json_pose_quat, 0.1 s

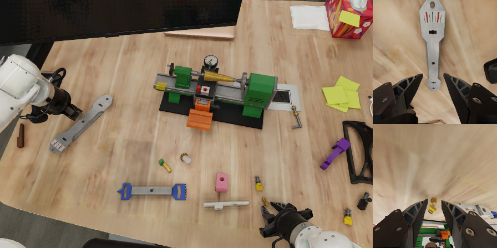R 254 -235 24, 54 28 -80, -47 88 0, 30. L 464 397 78, 23 -13 -96, 49 87 0, 48. Camera 81 -15 802, 47 6 -88, 13 -99 0
{"right": {"position": [0.254, -0.235, 0.024], "rotation": [0.311, -0.228, 0.920, 0.076], "gripper": 0.030}, "left": {"position": [0.464, 0.397, 0.078], "rotation": [0.131, 0.254, 0.958, -0.034], "gripper": 0.048}}

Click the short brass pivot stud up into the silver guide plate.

{"right": {"position": [0.259, -0.235, 0.020], "rotation": [0.313, -0.229, 0.919, 0.074], "gripper": 0.029}, "left": {"rotation": [0.131, 0.253, 0.958, -0.033], "gripper": 0.047}}
